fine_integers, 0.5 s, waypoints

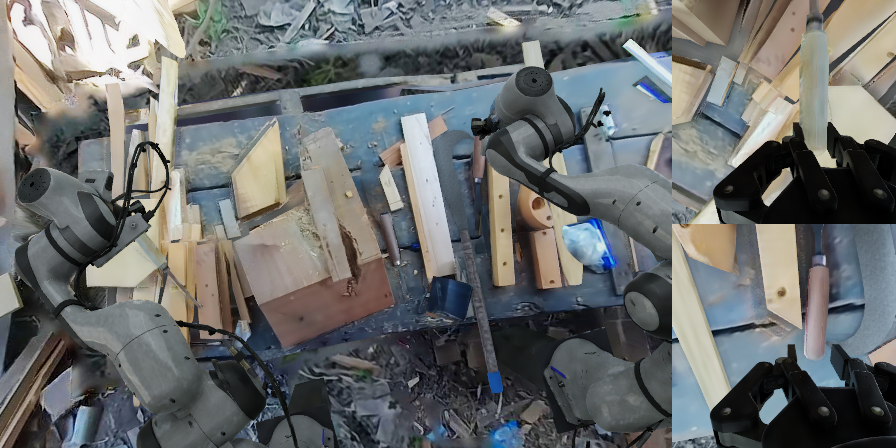R 642 -305 87, -9 -2 -100, 33 94 -6, 45. L 624 597 200, -23 -10 -97, -41 91 1, 30. Camera 450 156 1424, 6 -1 -100, -26 -97 0
64214,-30537,8679,-5215,-30067,623,4481,62386,59704,19979,6101,-28291,664,2956

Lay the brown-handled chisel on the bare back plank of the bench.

64443,-29616,1563,-5151,-29860,-282,4510,62385,59704,19979,6100,-28289,636,1
